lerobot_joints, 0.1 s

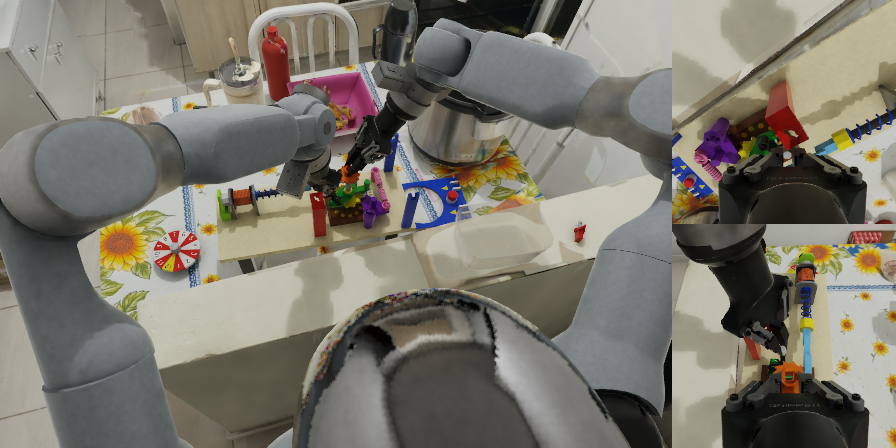R joints -128 -55 79 75 67 -13 -63, 558 -119 302, 1 53 -85, 100 -1 0, 19. L joints 121 87 -71 -84 19 -39 19, 547 -65 252, 24 -17 -96, 57 82 0, 11. Camera 4 48 1019, 51 -13 -85, -25 -97 0
{"right_j1.pos": -128.2, "right_j2.pos": -55.4, "right_j3.pos": 78.9, "right_j4.pos": 74.6, "right_j5.pos": 67.4, "right_j6.pos": -13.2, "right_j7.pos": -62.6, "right_grip.pos": 18, "left_j1.pos": 120.7, "left_j2.pos": 86.8, "left_j3.pos": -70.8, "left_j4.pos": -84.1, "left_j5.pos": 19.4, "left_j6.pos": -39.2, "left_j7.pos": 18.8, "left_grip.pos": 11}

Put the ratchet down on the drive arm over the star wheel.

{"right_j1.pos": -128.9, "right_j2.pos": -55.4, "right_j3.pos": 78.6, "right_j4.pos": 74.9, "right_j5.pos": 67.1, "right_j6.pos": -12.9, "right_j7.pos": -61.9, "right_grip.pos": 0, "left_j1.pos": 120.7, "left_j2.pos": 86.8, "left_j3.pos": -70.9, "left_j4.pos": -84.1, "left_j5.pos": 19.4, "left_j6.pos": -39.2, "left_j7.pos": 18.9, "left_grip.pos": 0}
